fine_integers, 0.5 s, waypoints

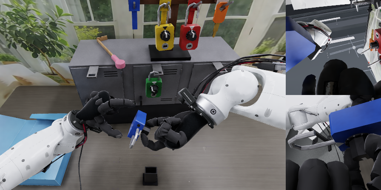R 336 -17 322, 42 88 -23, 90 -36 26, 20, tips -31 -139 197, -20 -157 193, -16 -120 109, -5 -119 103, 9 -115 89. L 378 33 325, -27 -91 -32, 41 -40 82, 74, tips -64 130 177, -46 217 180, -9 140 101, 4 137 77, 16 137 66. Camera 78 -9 697, 73 0 -69, 0 -100 0
33556,-1660,32208,-16267,-13666,-15337,2022,-3134,-13921,19672,-1957,-15734,19251,-1588,-11982,10908,-488,-11889,10295,892,-11508,8920,37808,3345,32518,19168,2335,-5487,7353,-6431,13050,17745,-4614,21668,18017,-871,13970,10149,438,13694,7692,1575,13687,6569

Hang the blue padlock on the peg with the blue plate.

33548,-1664,32201,-16262,-13691,-15318,0,-3144,-13914,19674,-1966,-15749,19259,-1588,-11982,10907,-493,-11892,10287,902,-11500,8936,38312,4744,33033,19150,2368,-5444,7549,-6405,13067,17752,-4586,21639,18022,-872,13970,10147,436,13695,7690,1566,13695,6554
